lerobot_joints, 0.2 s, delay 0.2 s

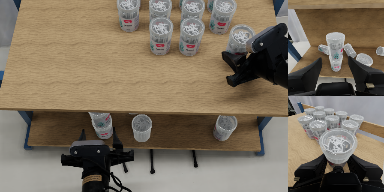R joints -3 89 -77 51 40 -62, 443 -205 330, 73 47 -50, 54 -84 0, 47. L joints -57 94 -34 -75 -55 35, 323 114 172, 94 2 -35, 2 -100 0, 64. Camera 5 20 989, 45 -2 -89, -5 -100 0
{"right_j1.pos": -3.1, "right_j2.pos": 88.8, "right_j3.pos": -76.9, "right_j4.pos": 51.1, "right_j5.pos": 40.2, "right_j6.pos": -62.2, "right_grip.pos": 47, "left_j1.pos": -56.7, "left_j2.pos": 94.1, "left_j3.pos": -34.3, "left_j4.pos": -74.6, "left_j5.pos": -54.9, "left_j6.pos": 35.1, "left_grip.pos": 64}

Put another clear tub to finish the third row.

{"right_j1.pos": -2.5, "right_j2.pos": 89.7, "right_j3.pos": -77.5, "right_j4.pos": 51.1, "right_j5.pos": 39.5, "right_j6.pos": -62.0, "right_grip.pos": 3, "left_j1.pos": -55.6, "left_j2.pos": 95.5, "left_j3.pos": -35.6, "left_j4.pos": -73.8, "left_j5.pos": -54.7, "left_j6.pos": 34.8, "left_grip.pos": 65}
